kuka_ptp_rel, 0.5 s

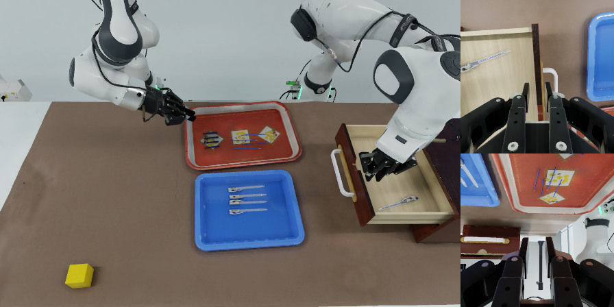R joints 6 -13 4 -137 62 111 61, 417 -134 211, -11 80 -59, -99 -14 -1, 20. L joints 121 -41 -104 -77 -40 90 20, 665 359 241, 0 0 -100, -7 -100 0, 24. Camera 1049 -38 875, -59 3 -81, 2 100 2

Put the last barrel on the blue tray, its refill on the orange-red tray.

R: PTP_REL {A1 0.57, A2 0.45, A3 0.80, A4 2.48, A5 -0.57, A6 -0.31, A7 1.94}
R: GRIP(19.5)
L: PTP_REL {A1 4.96, A2 -0.81, A3 0.52, A4 0.76, A5 -1.20, A6 -0.57, A7 -8.61}
L: GRIP(24.0)
